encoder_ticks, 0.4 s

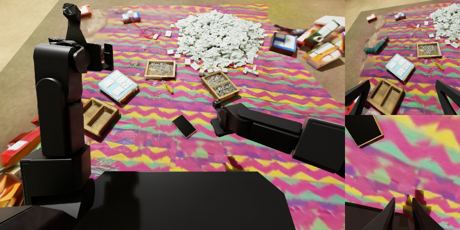R joints -34 32 76 -85 -60 -37 65, 476 -175 139, 0 0 -100, 26 -96 0, 25. L joints 17 -11 1 112 4 -1 -73, 604 266 446, 83 9 -55, 1 -99 -15, 99. Torso joints 329. Base. Camera 219 24 751, 49 1 -87, 0 -100 -1
1656,2407,2907,1086,1362,1626,2782,25,2244,1920,2059,3327,2091,2032,1215,99,329,0,0,2048

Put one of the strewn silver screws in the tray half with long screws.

1656,2407,2907,1086,1362,1626,2782,25,2244,1920,2059,3327,2091,2032,1215,99,329,20,-1,2051
